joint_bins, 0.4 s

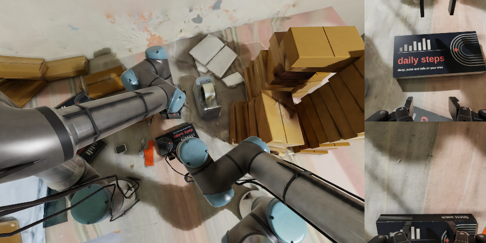R joints 128 -98 143 -148 -92 11, 221 29 69, 21 13 -97, -46 89 2, 56. L joints 56 -76 115 -116 -110 -56, 395 89 60, -37 -16 -91, -41 91 0, 56. Camera 81 2 761, 37 5 -93, 7 -100 -3

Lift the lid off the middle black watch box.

128 128 128 128 128 128 164 143 163 71 151 148 168 165
